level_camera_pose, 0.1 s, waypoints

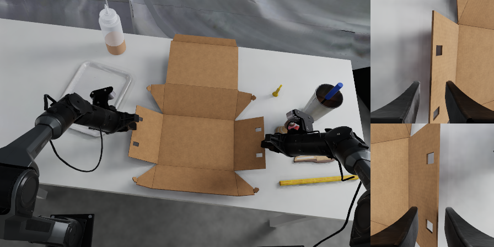R 287 773 287, -46 84 28, 87 49 -6, 27. L -134 776 340, 49 85 18, 87 -49 -6, 27. Camera 851, 4 91 41, 100 -5 0
R572693322454584528587549494027 L467694335549585518587451494027

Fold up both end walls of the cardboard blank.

R571697323455585528587548493027 L469697336549585520587452493027
